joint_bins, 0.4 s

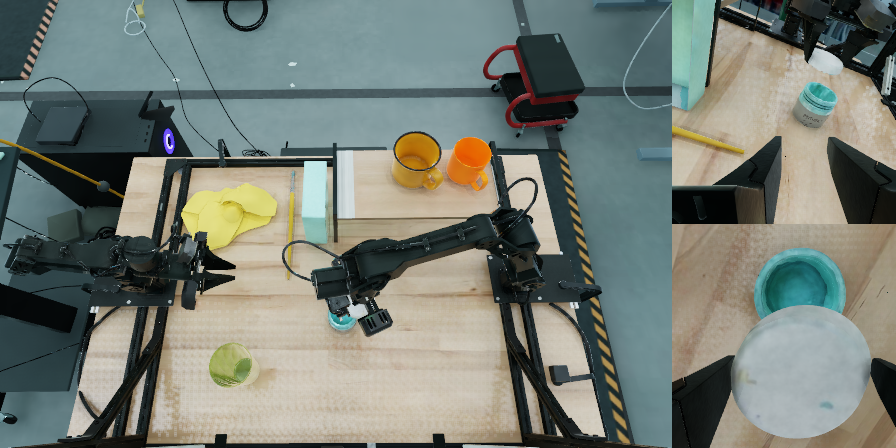R joints 10 115 98 -67 1 -14, -71 -58 117, -3 8 -100, 91 41 1, 78. L joints -7 5 6 -19 -4 -23, -14 229 154, -2 -95 -30, -94 -8 33, 27. Camera -291 -17 1012, 42 1 -91, 0 -100 -1

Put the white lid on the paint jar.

130 139 138 129 128 130 204 128 128 128 128 128 128 88
